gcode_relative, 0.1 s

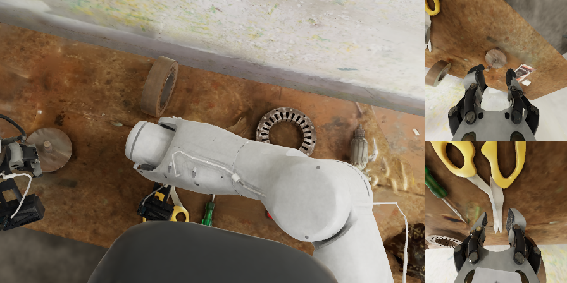R 321 116 27, -1 -1 -100, 17 99 -1, 43. L 245 376 196, 0 0 -100, -50 87 0, 43. Camera 183 -4 1022, 22 4 -97, 20 -98 0

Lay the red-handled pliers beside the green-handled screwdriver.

T1 G91 G1 X-0.8 Y-16.4 Z11.0 A-0.4 B0.0 C-3.5 S45.2
T2 G91 G1 X0.0 Y0.0 Z0.0 A0.0 B0.0 C0.0 S43.6
